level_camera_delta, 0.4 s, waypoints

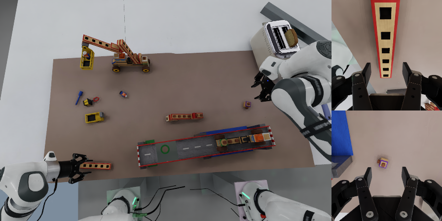R 442 696 256, 0 100 1, -13 -1 99, 57. L -401 875 -105, 51 86 -1, 3 -1 100, 57. Camera 934, 1 97 23, 100 -1 0

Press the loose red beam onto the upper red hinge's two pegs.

R500500500499500500501 L479507500498501502501
